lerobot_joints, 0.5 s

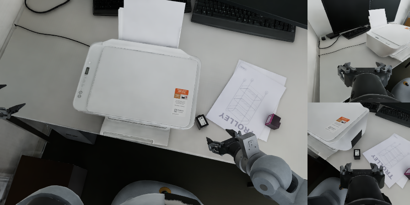R joints -56 26 -22 133 70 -41 33, 343 -120 78, 49 34 -80, 57 -82 0, 76. L joints 116 -46 -92 -85 -25 12 74, 306 587 166, 71 -39 -58, -48 -88 -1, 102. Camera 86 53 994, 33 8 -94, 22 -98 0
{"right_j1.pos": -55.7, "right_j2.pos": 26.4, "right_j3.pos": -22.0, "right_j4.pos": 132.8, "right_j5.pos": 69.6, "right_j6.pos": -41.5, "right_j7.pos": 32.8, "right_grip.pos": 74, "left_j1.pos": 115.8, "left_j2.pos": -46.4, "left_j3.pos": -92.0, "left_j4.pos": -85.4, "left_j5.pos": -25.4, "left_j6.pos": 12.4, "left_j7.pos": 74.0, "left_grip.pos": 100}

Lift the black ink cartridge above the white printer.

{"right_j1.pos": -44.3, "right_j2.pos": 28.3, "right_j3.pos": -33.3, "right_j4.pos": 131.1, "right_j5.pos": 74.1, "right_j6.pos": -41.1, "right_j7.pos": 36.6, "right_grip.pos": 74, "left_j1.pos": 115.8, "left_j2.pos": -46.4, "left_j3.pos": -92.0, "left_j4.pos": -85.4, "left_j5.pos": -25.4, "left_j6.pos": 12.4, "left_j7.pos": 74.0, "left_grip.pos": 100}
